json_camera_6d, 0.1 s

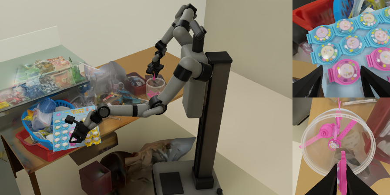R 65 -151 2250, -1 82 57, -87 -29 39, 10. L -396 218 1688, -70 54 46, 11 -55 82, 55. Camera 1322, 0 -83 -56
{"right": {"position": [0.065, -0.151, 2.250], "rotation": [-0.487, 0.494, -0.720, -0.873, -0.286, 0.395], "gripper": 0.010}, "left": {"position": [-0.396, 0.218, 1.688], "rotation": [-0.702, -0.631, -0.329, 0.112, -0.555, 0.824], "gripper": 0.055}}

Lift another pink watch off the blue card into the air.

{"right": {"position": [0.068, -0.103, 2.275], "rotation": [-0.489, 0.488, -0.723, -0.872, -0.270, 0.407], "gripper": 0.000}, "left": {"position": [-0.399, 0.227, 1.705], "rotation": [-0.707, -0.614, -0.350, 0.076, -0.559, 0.826], "gripper": 0.056}}
